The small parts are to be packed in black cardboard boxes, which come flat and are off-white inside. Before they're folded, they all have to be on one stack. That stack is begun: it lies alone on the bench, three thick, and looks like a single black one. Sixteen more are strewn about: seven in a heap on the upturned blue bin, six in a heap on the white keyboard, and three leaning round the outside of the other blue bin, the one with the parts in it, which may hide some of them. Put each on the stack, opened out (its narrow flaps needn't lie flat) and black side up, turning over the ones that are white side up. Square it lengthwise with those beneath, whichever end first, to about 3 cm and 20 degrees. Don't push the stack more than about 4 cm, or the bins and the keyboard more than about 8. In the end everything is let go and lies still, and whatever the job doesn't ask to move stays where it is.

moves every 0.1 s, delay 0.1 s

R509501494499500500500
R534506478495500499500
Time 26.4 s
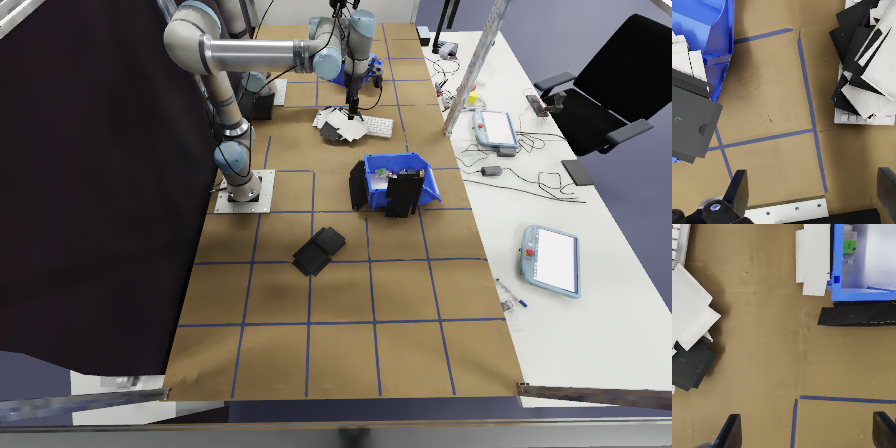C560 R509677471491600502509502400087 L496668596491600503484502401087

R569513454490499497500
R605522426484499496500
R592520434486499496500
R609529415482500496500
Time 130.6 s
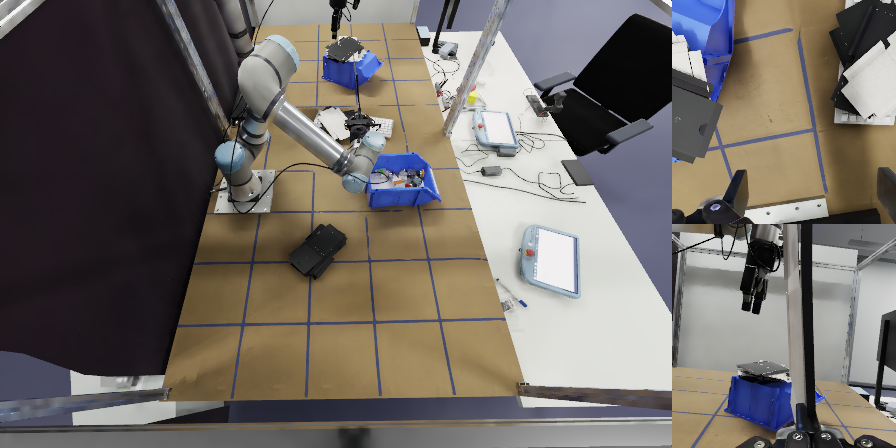C560 R520687490501488599598482497001 L496668596491600503484502401087

R490517410501481449498
R486525396501478444498
R481535382501475442498
R477544370501473441498
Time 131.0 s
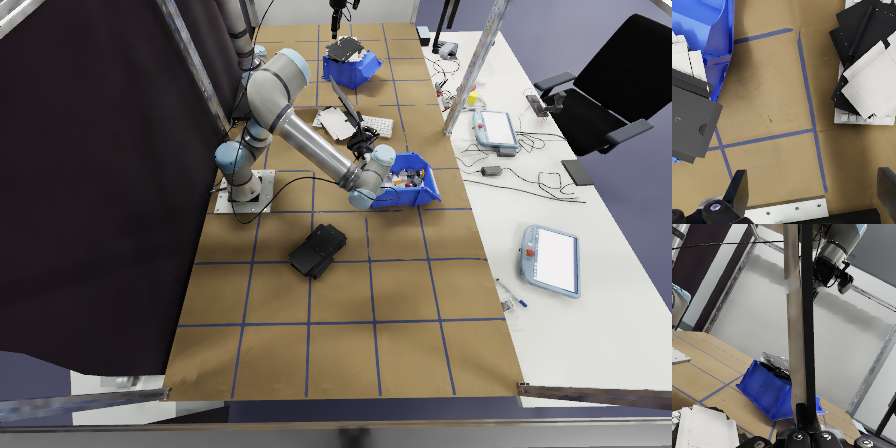C560 R519690470481491598582444510001 L496668596491600503484502401087

R481537396501479455498
R478543389501477456498
R475548381501475458498
R479540405501480467498
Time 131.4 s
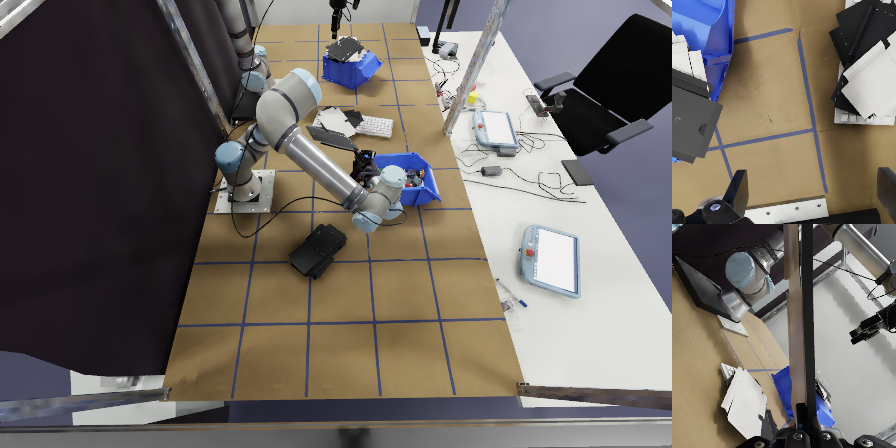C560 R514699442461503592547415523001 L496668596491600503484502401087

R476545392501478466498
R474548383501476467498
R479539406500481474498
R477541397500478474498
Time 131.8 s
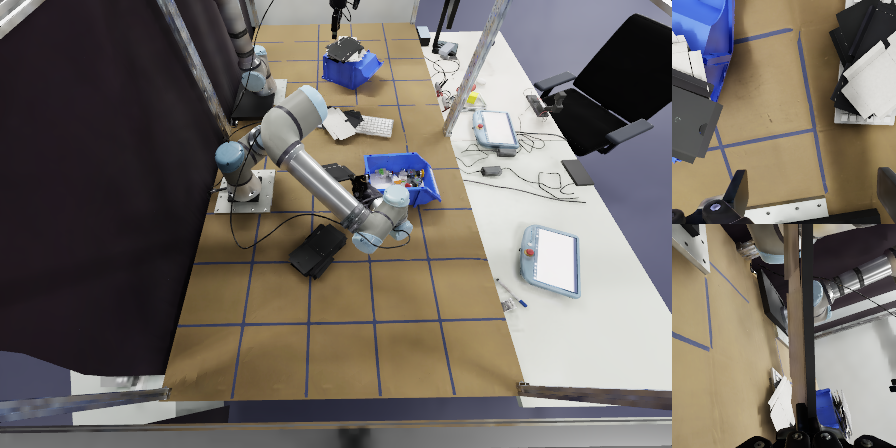C560 R509709416447516583515405528001 L496668596491600503484502401087

R475541395500478476498
R474541391500477477498
R474538395500478479498
R477532409500480483498
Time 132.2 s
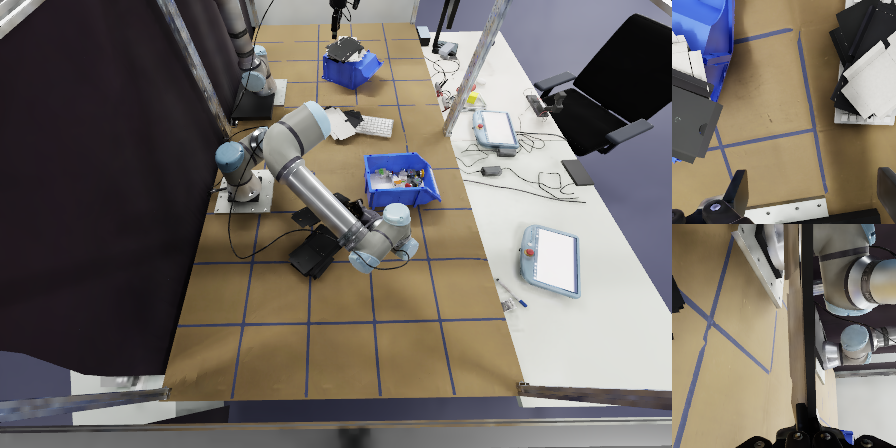C560 R503719391437529572489405528001 L496668596491600503484502401087

R483524431500485488498
R488516455500490493498
R493510474500494496498
R496506487500497498498
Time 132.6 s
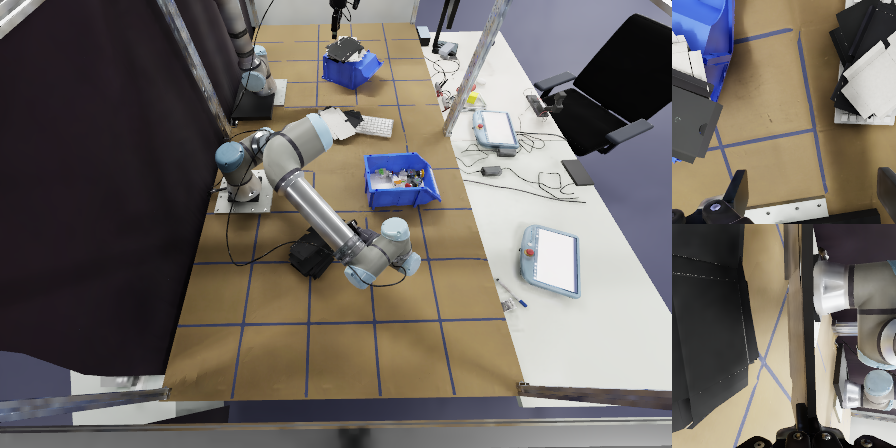C560 R499725373432537563474407526001 L496668596491600503484502401087

R498504494
R499503498
R499503499
R500502500
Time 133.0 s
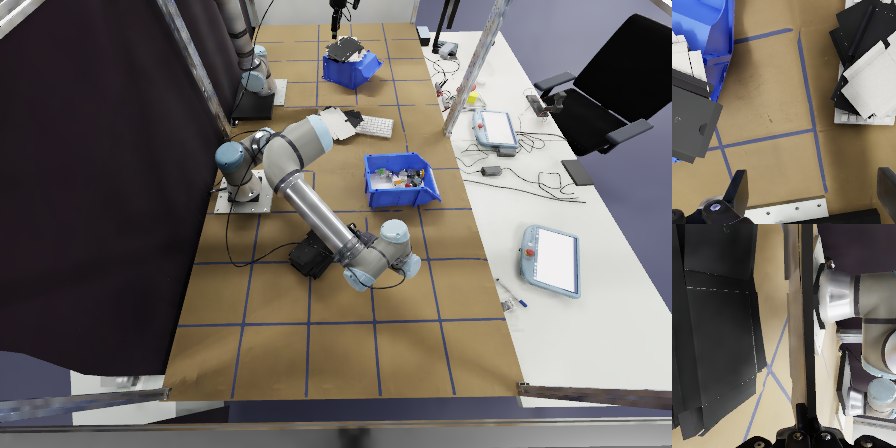C560 R498725370431538562472408526001 L496668596491600503484502401087

hold
hold
hold
hold
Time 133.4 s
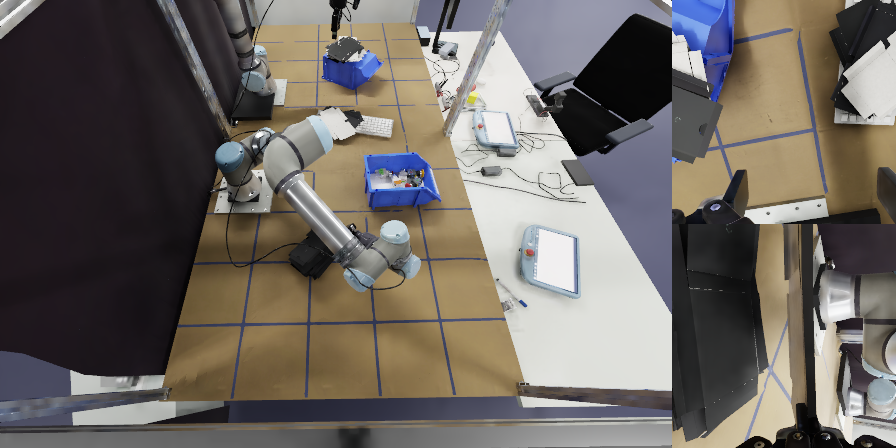C560 R498726370431538562472407525001 L496668596491600503484502401087

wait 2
R500506500
R500512500
R500518500
R500522501
R500524501501501501498
R502523499
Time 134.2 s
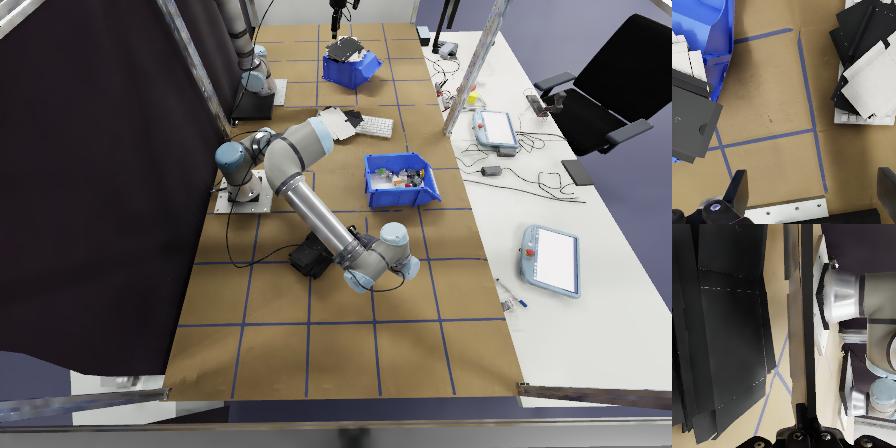C560 R498729370431538562472407525001 L496668596491600503484502401087

R503522498
R504519496
R505516495
R504512496
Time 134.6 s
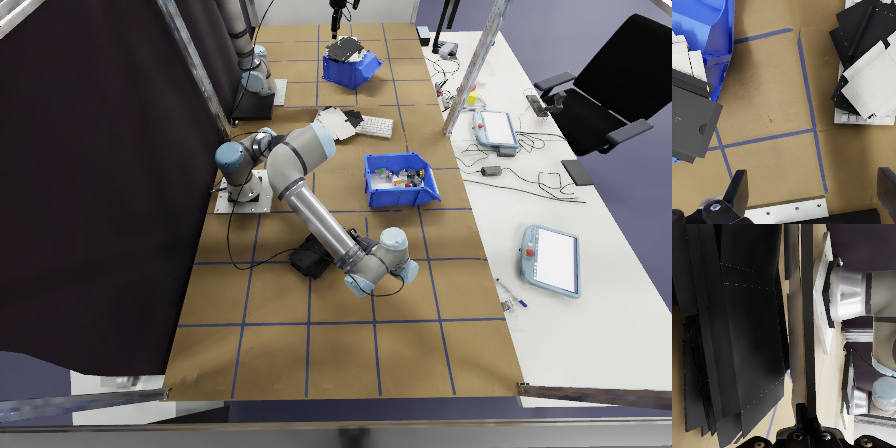C560 R499735370431537563473407525001 L496668596491600503484502401087

R503509497
R501507498500500499526
R501506499500500499527
R501504498500500499527
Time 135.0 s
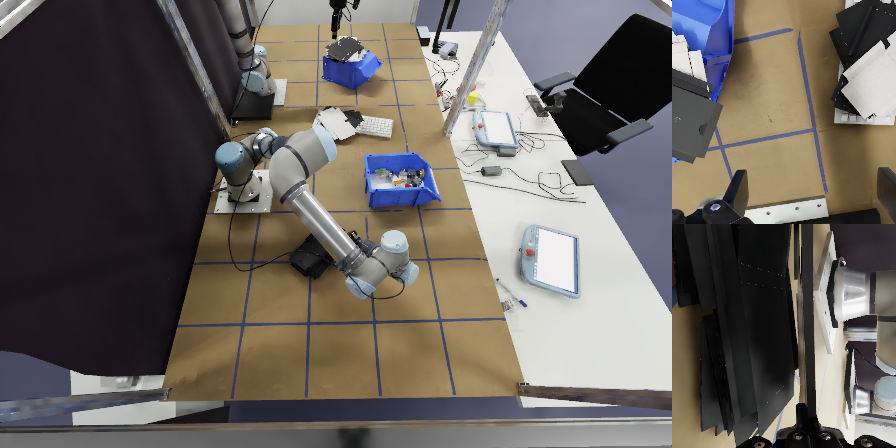C560 R500737369432537563473407525001 L496668596491600503484502401087

R501503498500500500527
R505502494500500500520
R510501490500500500505
R513501487
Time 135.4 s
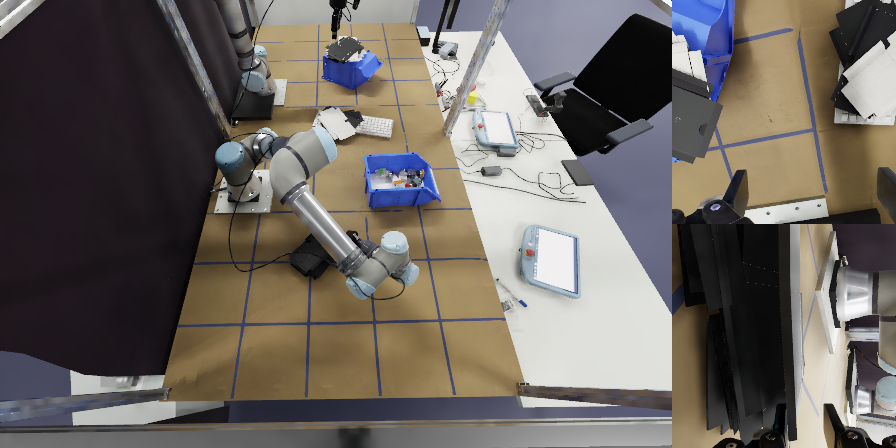C560 R500738369432537563473407525028 L496668596491600503484502401087

R512501488
R513501488
R513500488
R514500487
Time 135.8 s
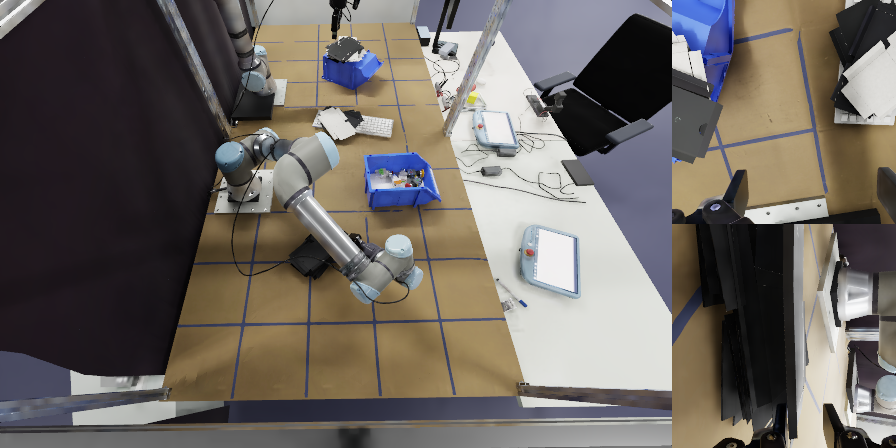C560 R503738366432537563473407525027 L496668596491600503484502401087

R514500488
R512495489
R510489491
R508484493
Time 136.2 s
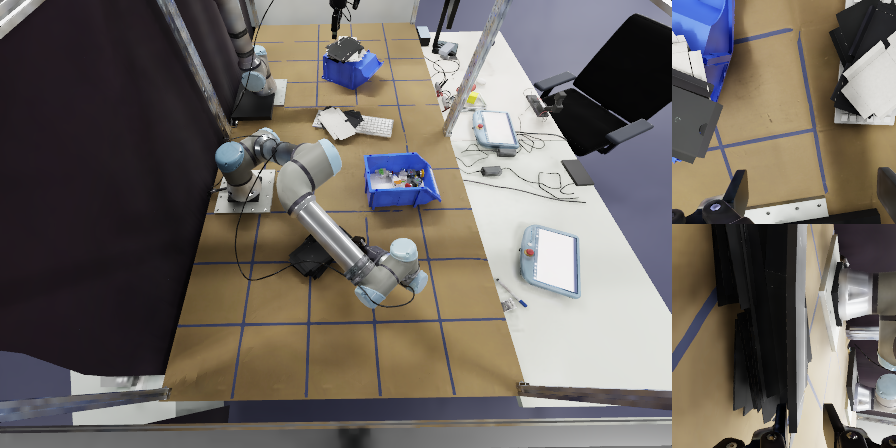C560 R507737363432537563473407525027 L496668596491600503484502401087

R507480494
R506478494
R506478494
R505482496
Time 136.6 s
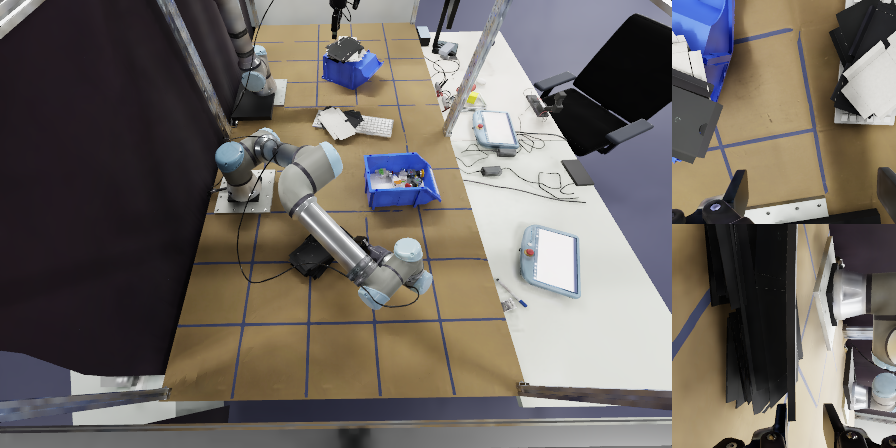C560 R508733361432537563473407525027 L496668596491600503484502401087

R503487497
R502493498
R501496499
hold
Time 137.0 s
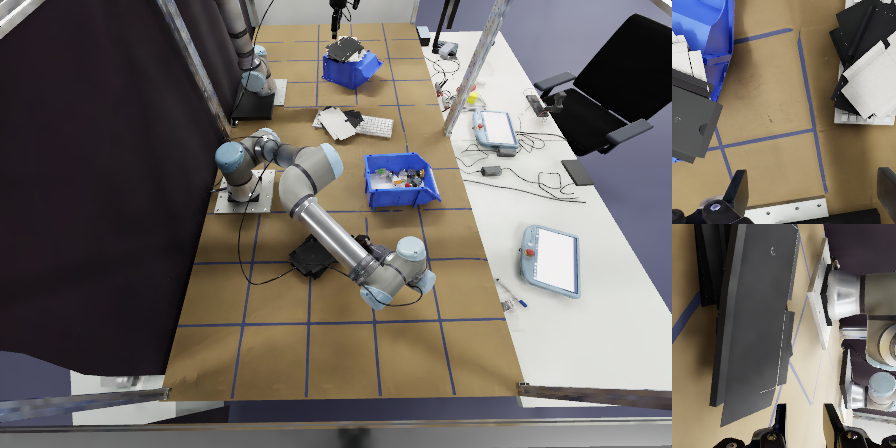C560 R509729360432537563473407525027 L496668596491600503484502401087

hold
hold
hold
hold
R501505496498502498472
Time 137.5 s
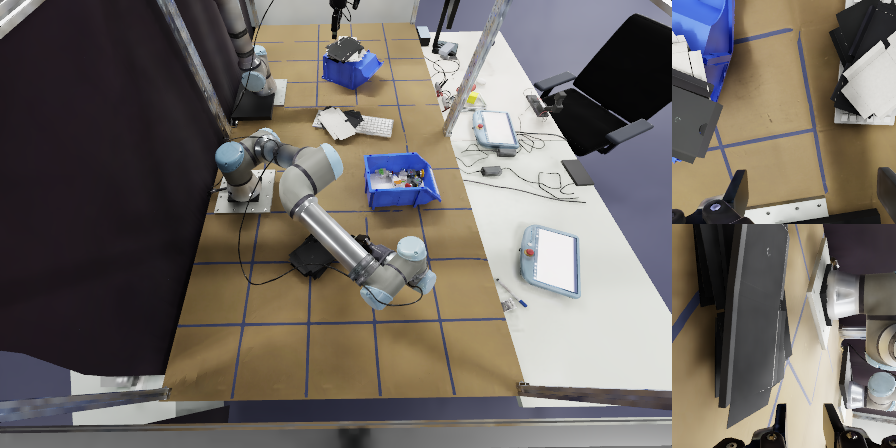C560 R509729360432537563473407525027 L496668596491600503484502401087

R501510492495504496472
R502514488493506495472
R502514486493507494490
R502514485492508493480
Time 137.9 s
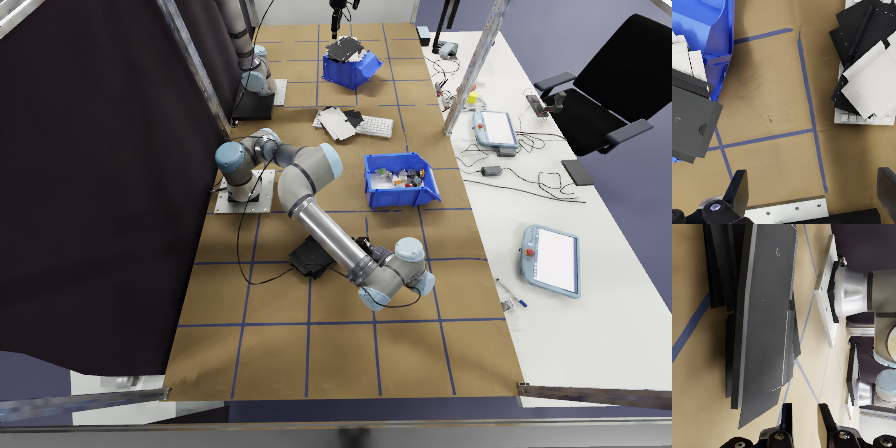C560 R510731359434540564471408528013 L496668596491600503484502401087

R502514486493508493494
R502513486493508494500
R502512487493508494500
R502511488494507495500
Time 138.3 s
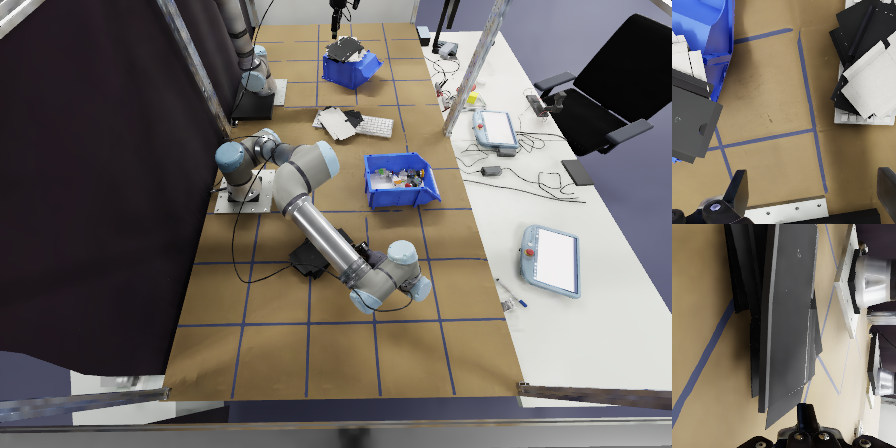C560 R510735356441547565468412535000 L496668596491600503484502401087

R501508490495505496500
R501508493496504497500
R500508496497503497500
R500508498498503498500
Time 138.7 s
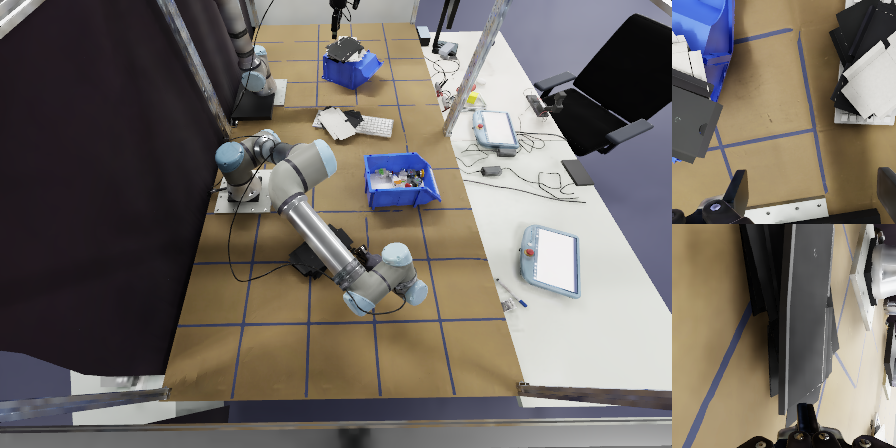C560 R511738353445552566467415541000 L496668596491600503484502401087

R500508499498502498500
R500508499498502498500
R500507499
R500507499
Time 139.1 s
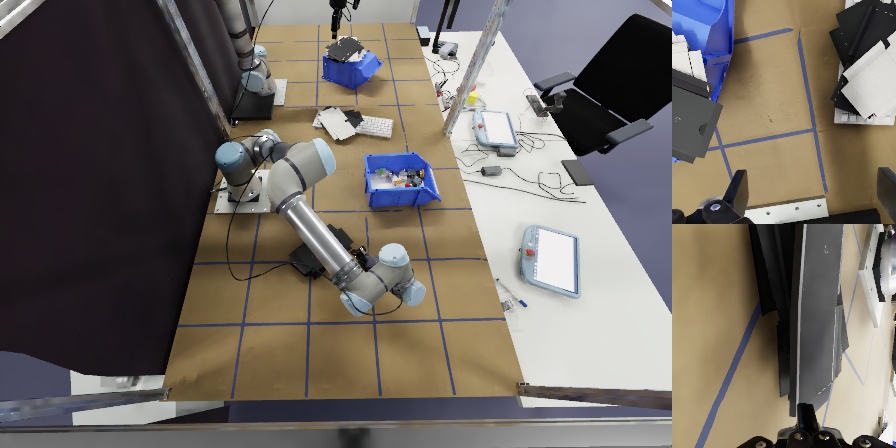C560 R511740353447554566466416542000 L496668596491600503484502401087

R499506499
R499505499
R499505500499501499500
R500504500
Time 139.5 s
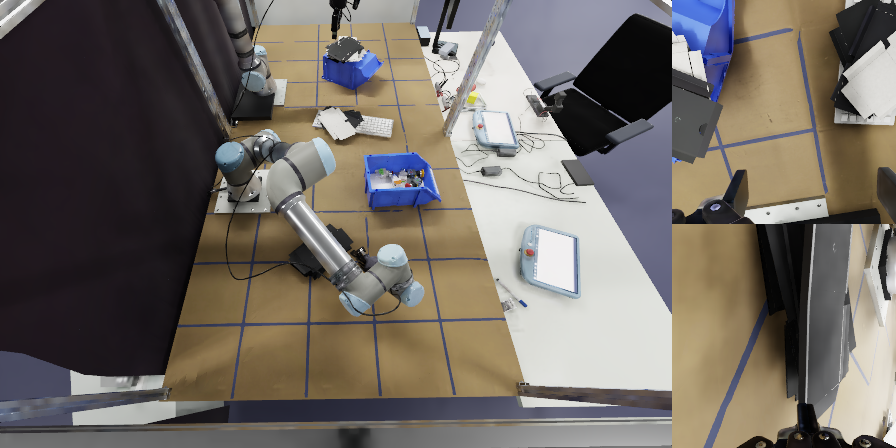C560 R511742353448555566466416543000 L496668596491600503484502401087

R500504500
R500503500
R500503499499501499500
R500502499
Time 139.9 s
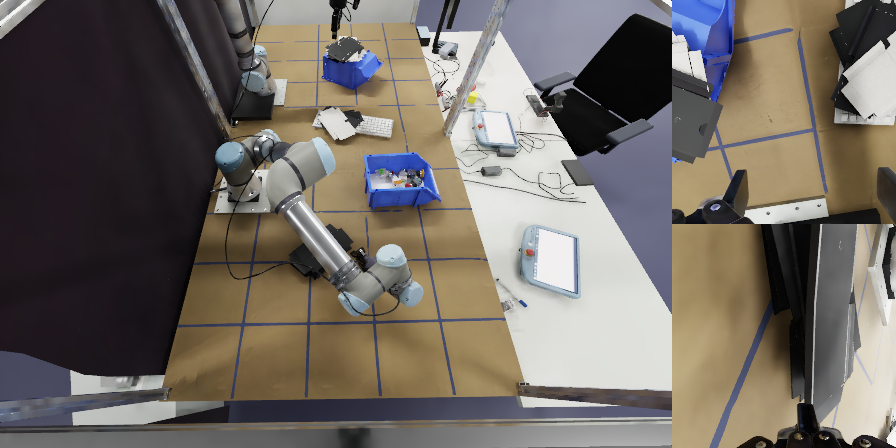C560 R511743353449556566466417544000 L496668596491600503484502401087

R500502499
R499502499
R499503500499501500500
R499503500
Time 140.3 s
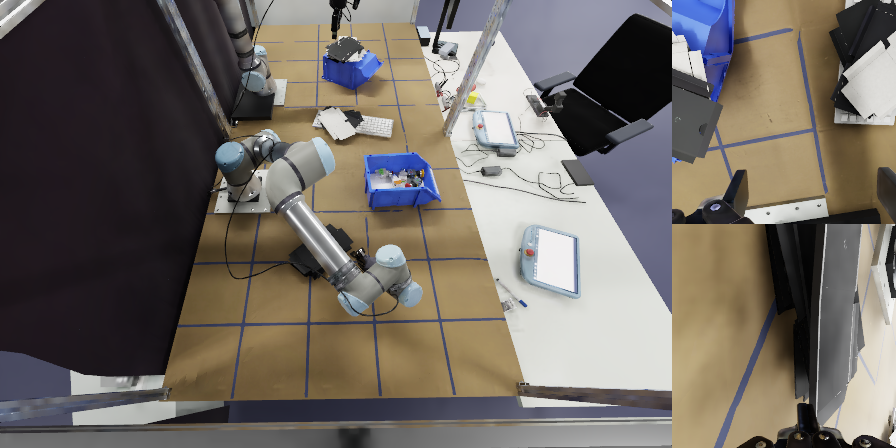C560 R511744353449556566466417544000 L496668596491600503484502401087

R500503500499501499500
R500502500
hold
hold
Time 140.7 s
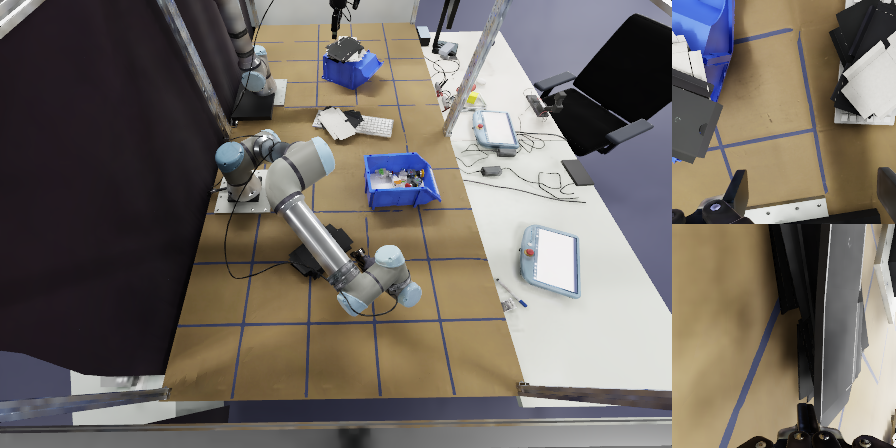C560 R511745353450557565466418545000 L496668596491600503484502401087

hold
hold
hold
hold
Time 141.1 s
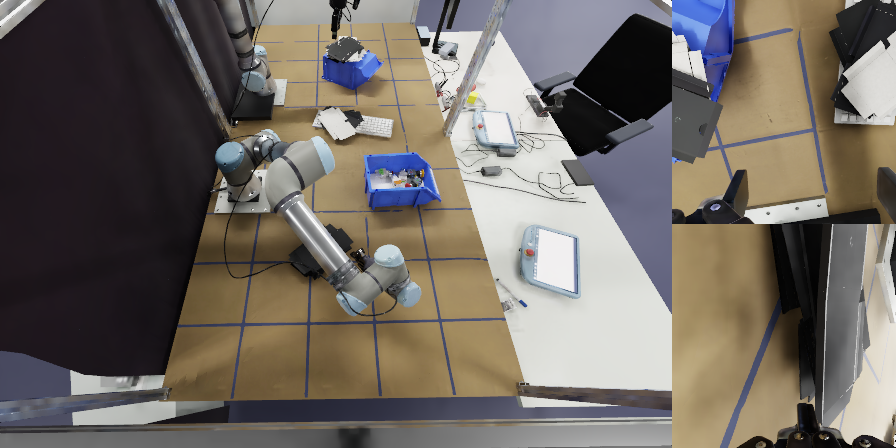C560 R511745353450557565465418545000 L496668596491600503484502401087

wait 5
R498500502
R496501504
R494501507
R493501508
R492501509
R491501510
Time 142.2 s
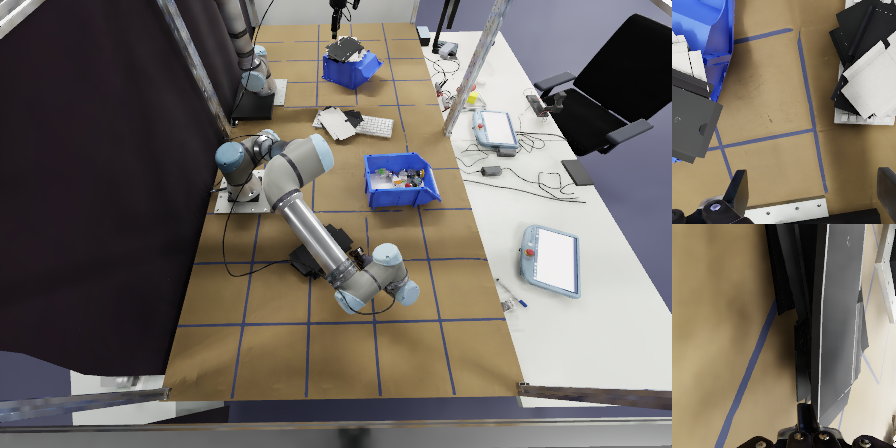C560 R510745354451557566465418545000 L496668596491600503484502401087

R491500510
R490500510
R490500510
R490500510
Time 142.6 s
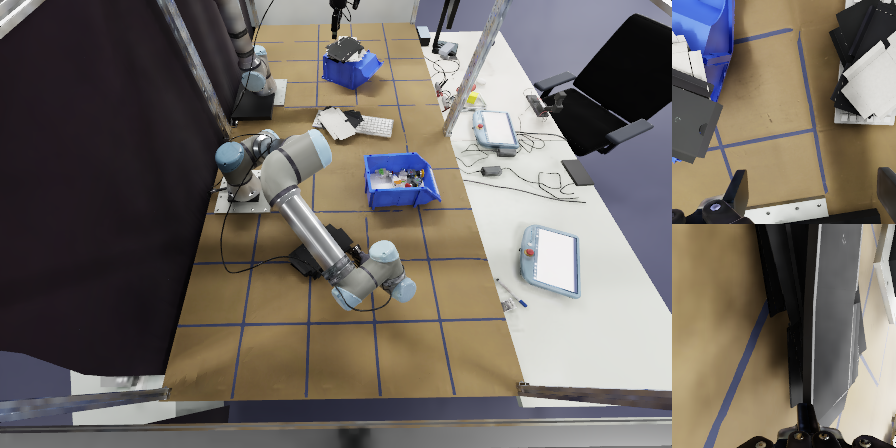C560 R508745357451557566465418545000 L496668596491600503484502401087

R490500510
R490500511
R491500511
R491500511
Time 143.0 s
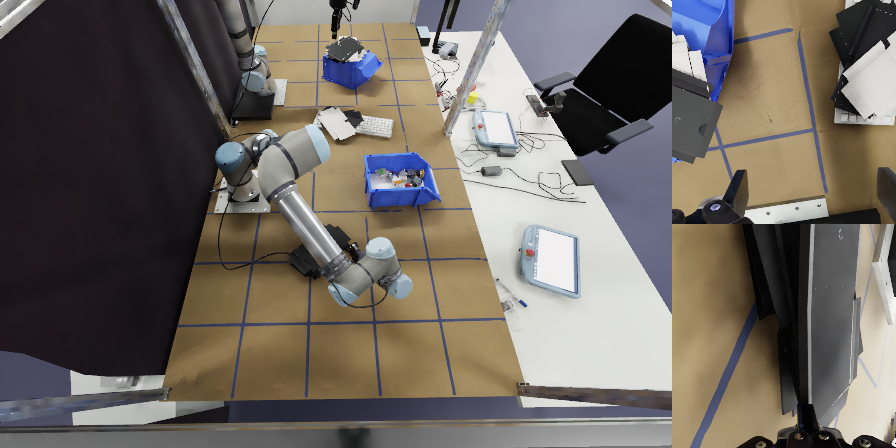C560 R505745359451557566465418545000 L496668596491600503484502401087

R491500510
R490500510
R495500505
R500500499
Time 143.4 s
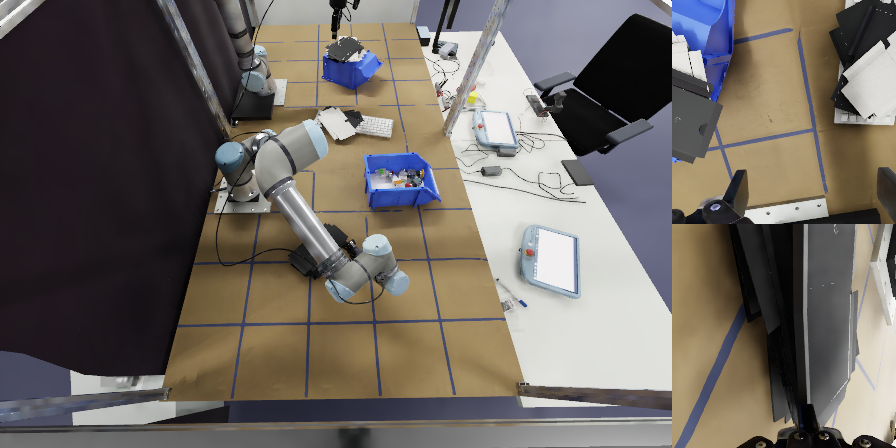C560 R503745362451557566465418545000 L496668596491600503484502401087

R504495495
R507490491
R508486490
R508486491
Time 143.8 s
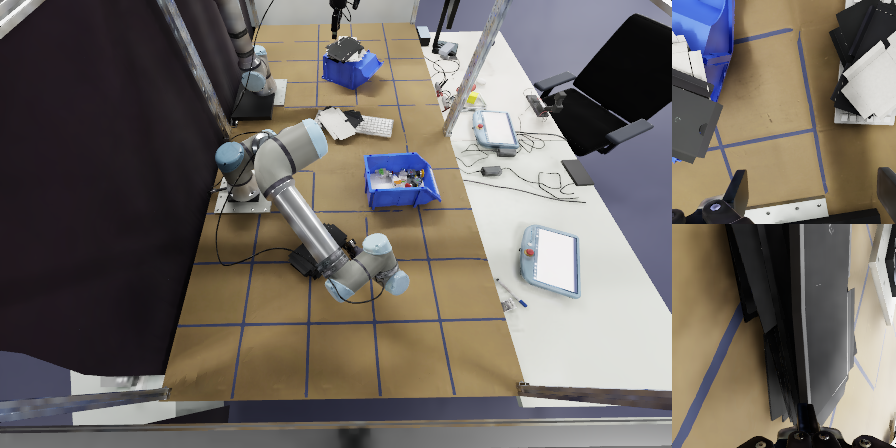C560 R504744361451557565465418546000 L496668596491600503484502401087

R507484492500501501530
R506482493500501501530
R505481494500501501530
R505479494500500500530
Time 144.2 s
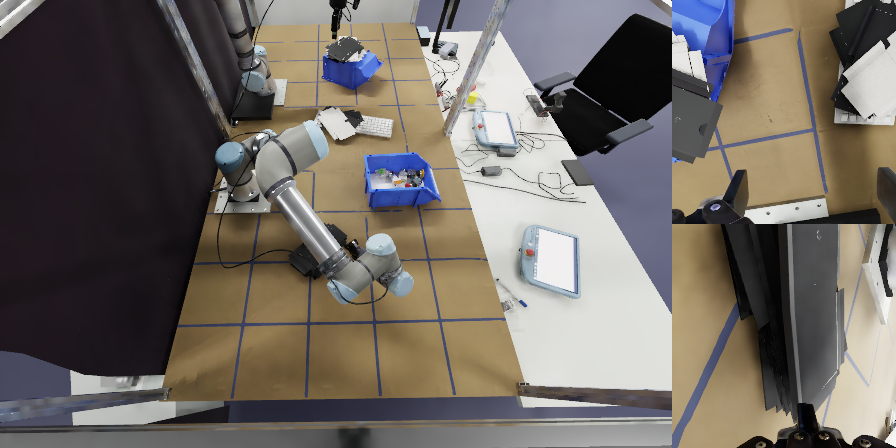C560 R505740359451557566466418546004 L496668596491600503484502401087

R505479494500500500522
R505480495500500500508
R504485496
R502491497
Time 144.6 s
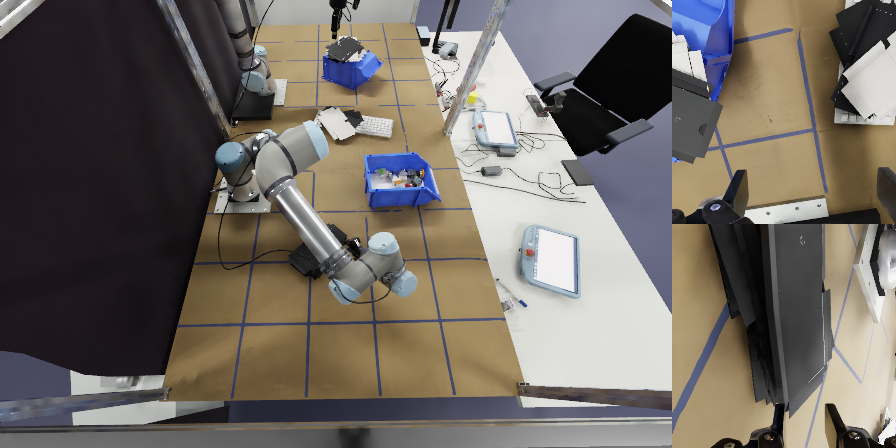C560 R507735358451557566466418546030 L496668596491600503484502401087

R501495498
hold
hold
hold
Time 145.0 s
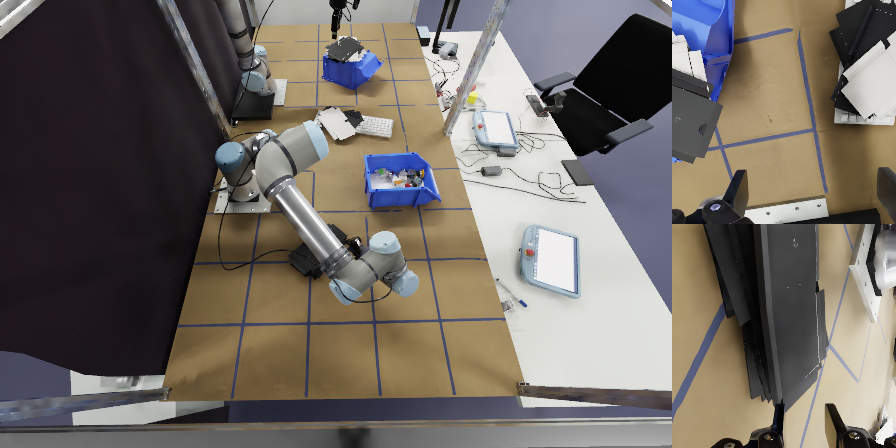C560 R507733357451557566466418546030 L496668596491600503484502401087

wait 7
R508496509499499500500
R529485533498495499500
R556468571497491498500
R581448617495485496500
R570453604496487497500
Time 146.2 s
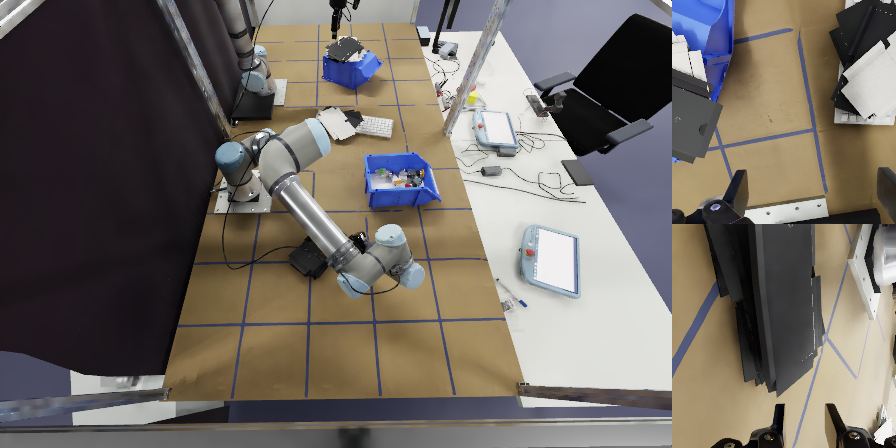C560 R513730364449558563464419545030 L496668596491600503484502401087

R551463581497490497500
R554454608496488497500
R539464584497491497500
R548447629497487496500
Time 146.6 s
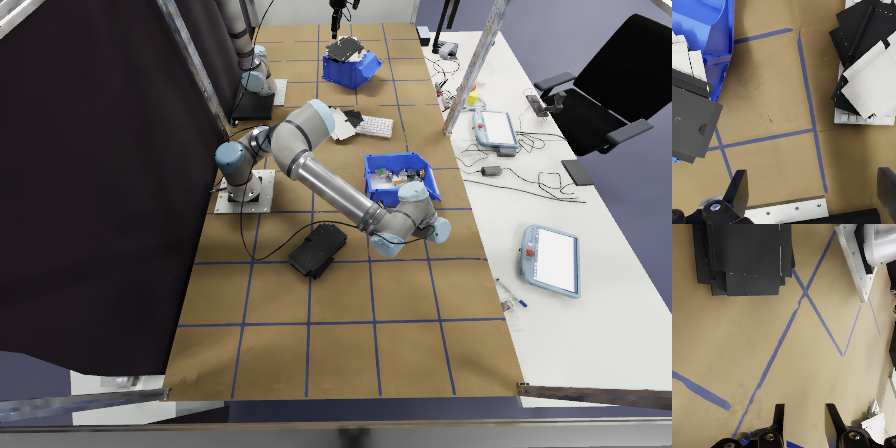C560 R528720388444561556457421544030 L496668596491600503484502401087

R536457604497489496500
R536445638497486495500
R524457608498489496500
R519449629498487496500
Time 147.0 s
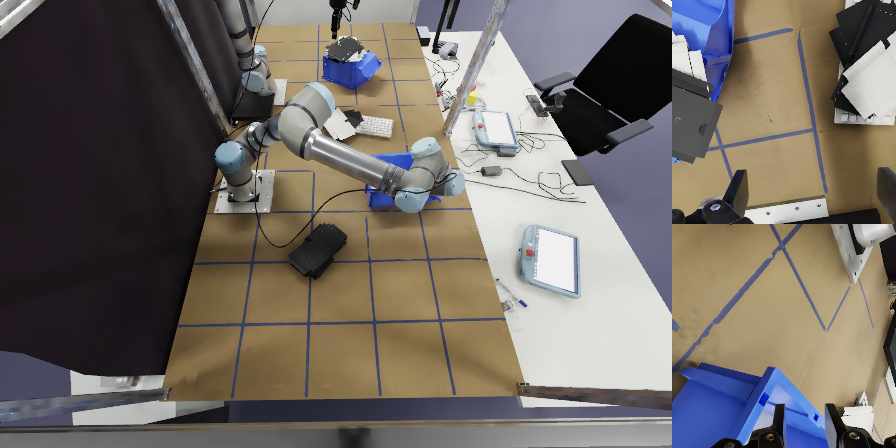C560 R538709416441564548451423541030 L496668596491600503484502401087

R511461598499490497500
R506458605499490497500
R502464589499492497500
R500473566500494497500
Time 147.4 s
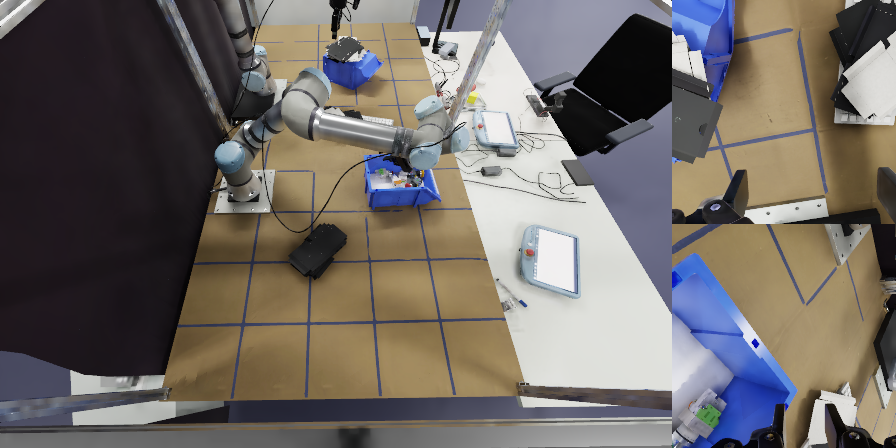C560 R541699442438566542445425537030 L496668596491600503484502401087

R499482543500496498500
R499489524
R499493512
R500495506
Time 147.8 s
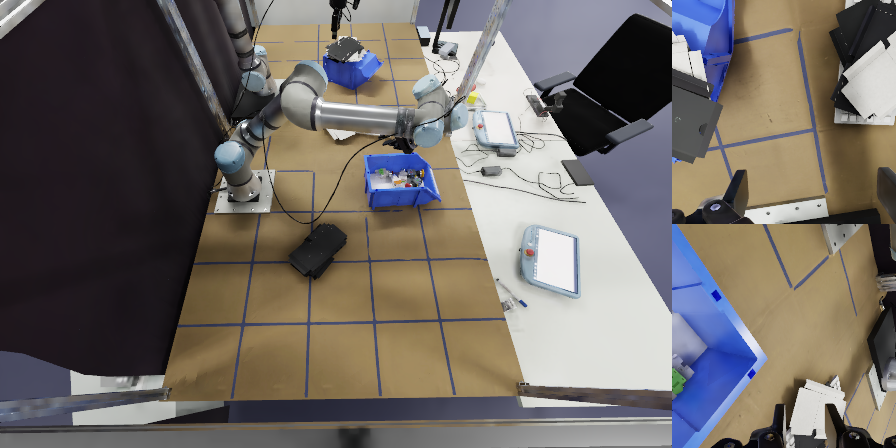C560 R541695454437567539442426535030 L496668596491600503484502401087

R500496503
R500497502
R500498501
hold
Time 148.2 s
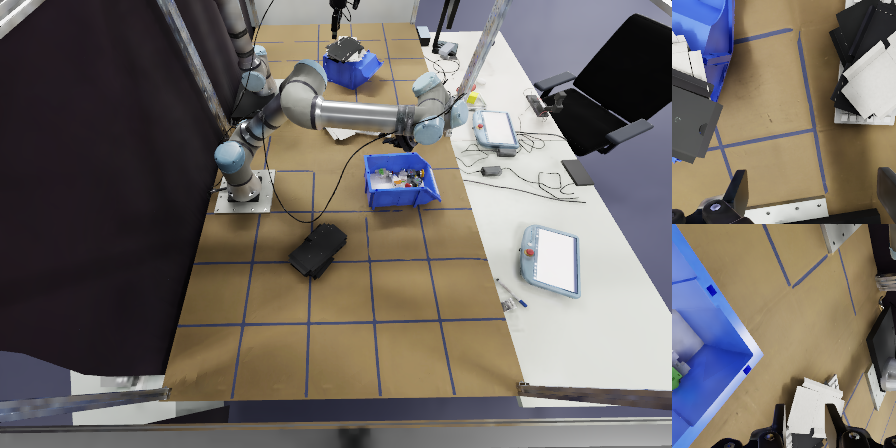C560 R541694456437568539442426535030 L496668596491600503484502401087

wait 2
R501513513500502501500
R503542550499505505500
R498582601498510510500
R497577594498509510500
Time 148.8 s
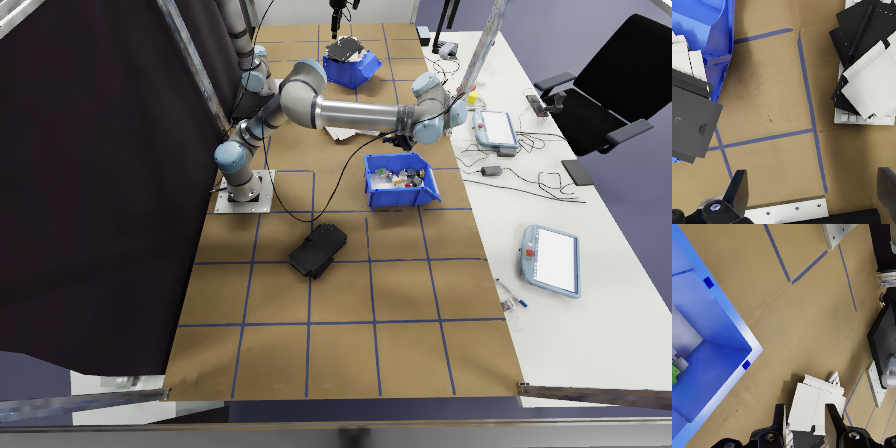C560 R541696460438567540443426536030 L496668596491600503484502401087

R482605630497512515500
R481582601498510512500
R463598624496512515500
R467574594497509512500
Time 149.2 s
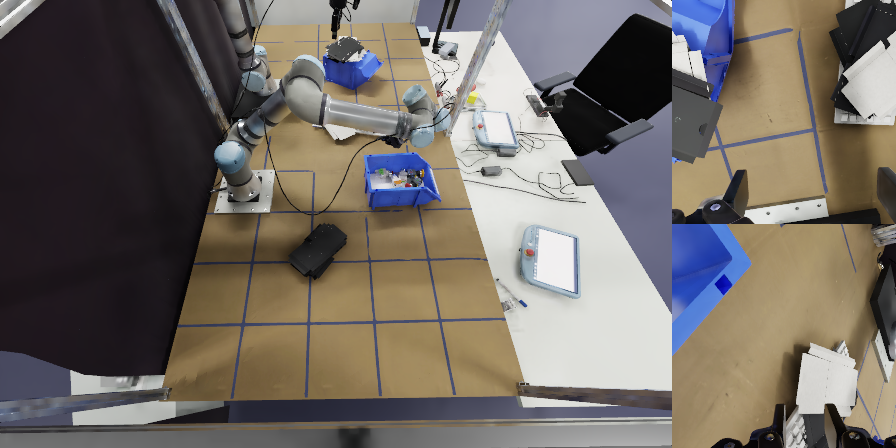C560 R539717487435562544454422542030 L496668596491600503484502401087

R454581603496509514500
R463559575497507511500
R463552566498506510500
R474536544498504507500
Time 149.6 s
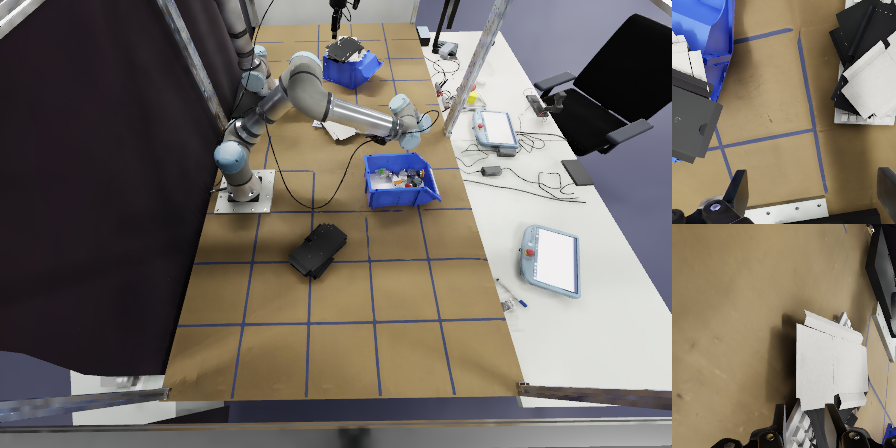C560 R530735510433557548466419548030 L496668596491600503484502401087

R482524527499502504500
R489515515
R494509507
R496506503
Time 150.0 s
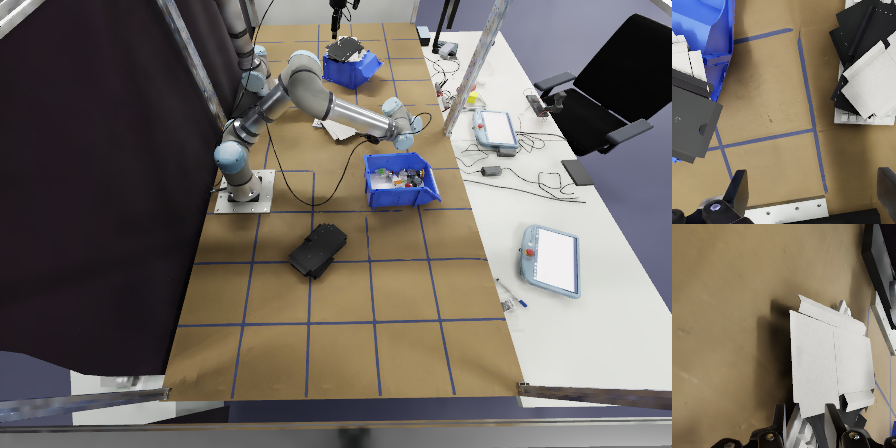C560 R525741518432555549470418549030 L496668596491600503484502401087

R498504501
R498503500
R499502500
hold
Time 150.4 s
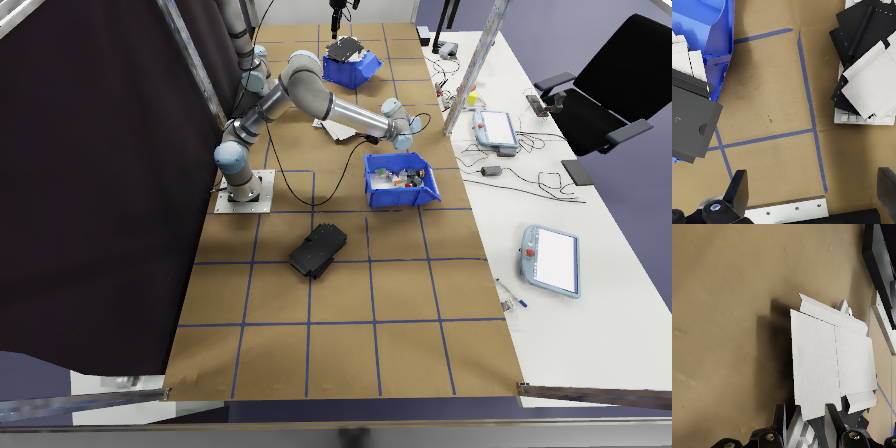C560 R525742519432554549470418549030 L496668596491600503484502401087

hold
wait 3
R496502503500500500506
R492505506500500500506
R488508509500500500506
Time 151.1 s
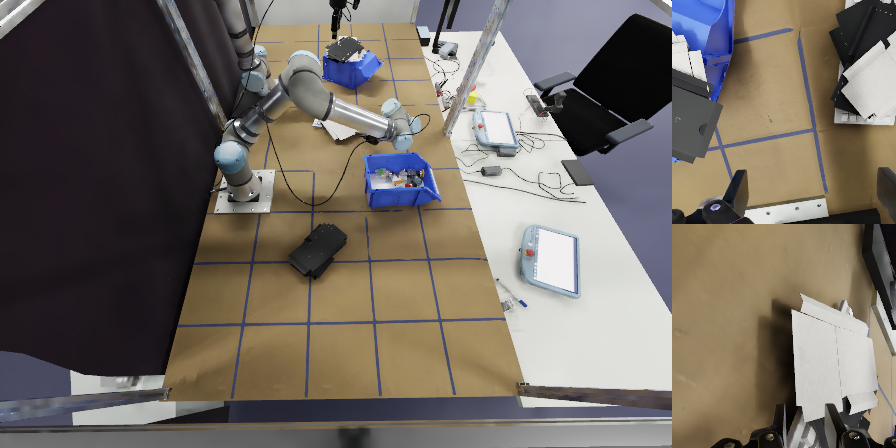C560 R524743519431554549471418549030 L496668596491600503484502401087

R485509512500500500506
R486507511
R485508512
R485509512
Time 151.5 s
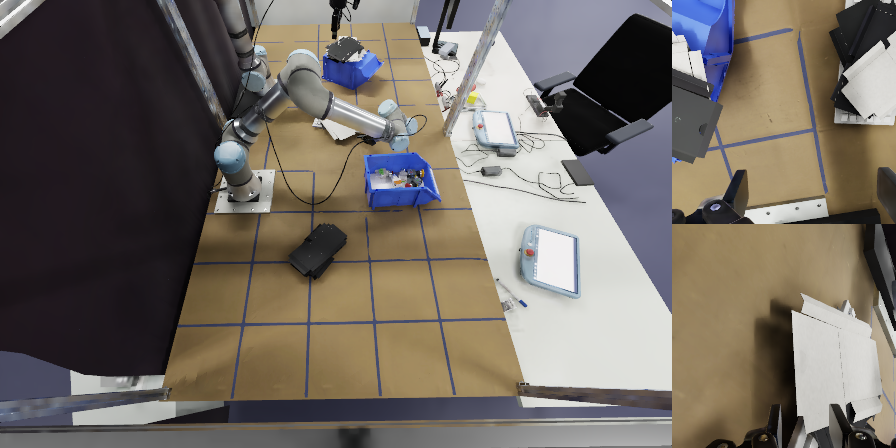C560 R521745522431554549471418549036 L496668596491600503484502401087

R485510512
R484511512
R486510511
R488507509
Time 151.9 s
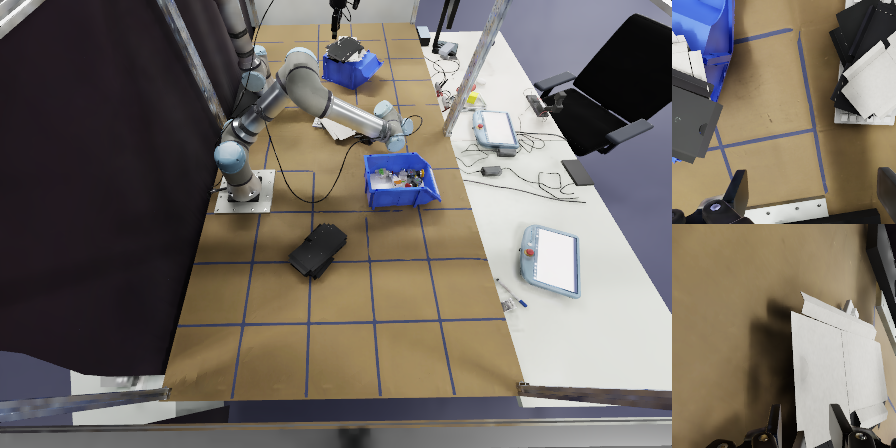C560 R517748524431554549471418549036 L496668596491600503484502401087

R491505507
R494503505500500500484
R496502504500500500484
R497501503500500500484
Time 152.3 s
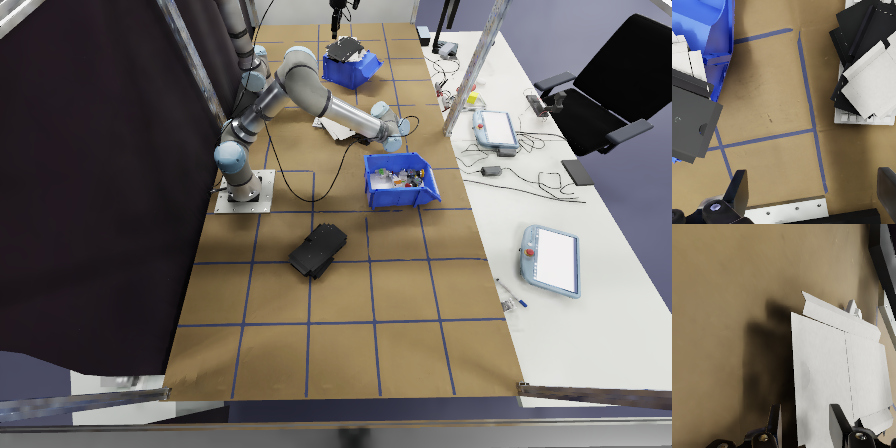C560 R515750526431554549471418549036 L496668596491600503484502401087

R497500503
R499494502502500501487
R500487500505500502500
R500487500505500502500
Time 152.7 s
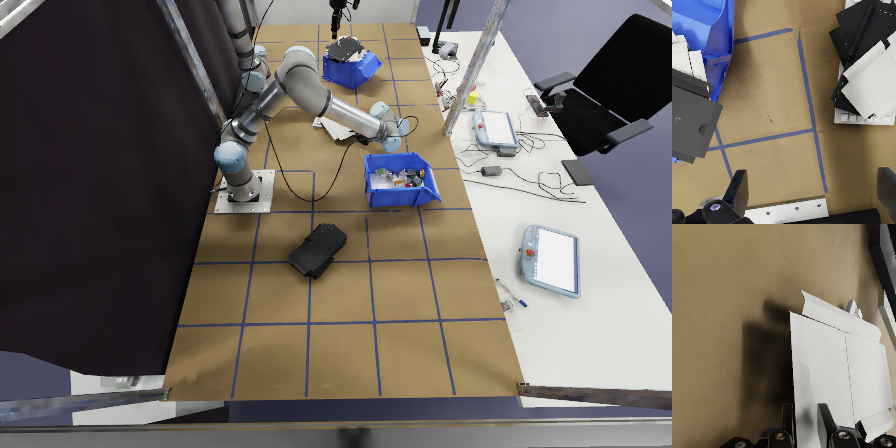C560 R514750527431553549471418549020 L496668596491600503484502401087

R502483499507500503494
R501481500507500504495
R501479500508500505495
R500478501509500505495
